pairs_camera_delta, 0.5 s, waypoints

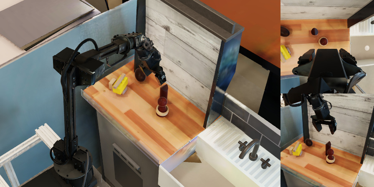R 44 -52 1262, 34 57 75, 61 47 -64, 56. Camera 1088, 0 -67 -74

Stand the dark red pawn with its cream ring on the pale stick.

position x=+25 y=+54 z=+77 rotation rx=-0.2 ry=-21.9 rz=-6.2
